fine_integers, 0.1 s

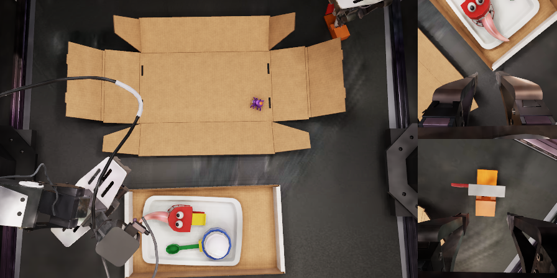R 323 -295 69, -2 0 -100, 38 -92 0, 45. L -44 170 112, 0 -20 -98, -76 64 -13, 24. Camera -10 5 717, 12 0 -99, 0 -100 0
32258,-29548,6905,-30803,-6135,353,4452,-4439,16962,11209,12689,-27668,2830,2359

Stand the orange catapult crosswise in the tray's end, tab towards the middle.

31817,-29846,4969,-30854,-6066,775,4502,-1737,19364,11345,14502,-26087,3358,1530
